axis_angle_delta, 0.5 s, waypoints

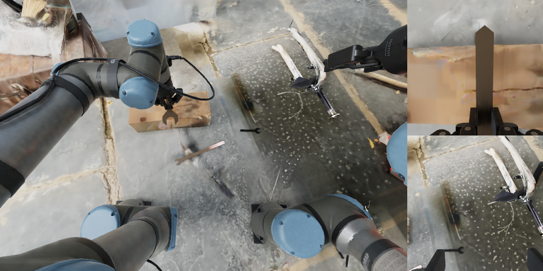R 373 -333 426, 49 0 -87, 0 -100 0, 87. L 422 135 153, 0 0 -100, 17 -98 0, 18. Camera 80 -14 747, 35 1 -94, 2 -100 0

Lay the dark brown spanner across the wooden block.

left position: 0.6 0.4 -0.5; rotation: 0.21 -0.68 -0.71 0.3; gripper: 0.0
